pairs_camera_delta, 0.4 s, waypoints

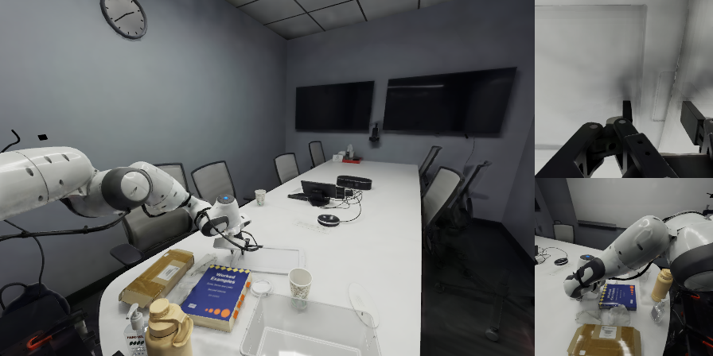R -146 363 1059, 6 82 57, -99 -3 15, 49. Camera 649, -1 -96 -26

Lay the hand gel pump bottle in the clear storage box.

position x=-7 y=-48 z=-31 rotation rx=-1.6 ry=-0.4 rz=-0.1 grip=+39
